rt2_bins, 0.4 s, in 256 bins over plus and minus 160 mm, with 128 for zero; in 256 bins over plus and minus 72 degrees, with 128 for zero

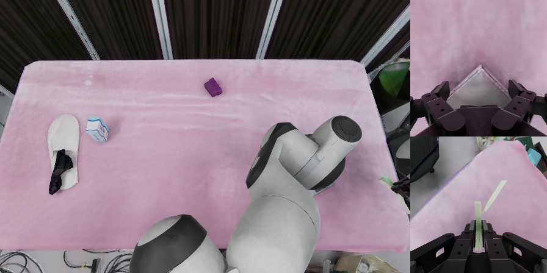R 399 -556 130, 0 0 -100, -81 59 0, 8. L 467 -309 20, 0 0 -100, 98 -18 0, 85. Camera 220 -14 861, 38 2 -93, 7 -100 0

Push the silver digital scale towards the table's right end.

0 128 128 128 128 128 128 255 129 135 143 128 128 126 1
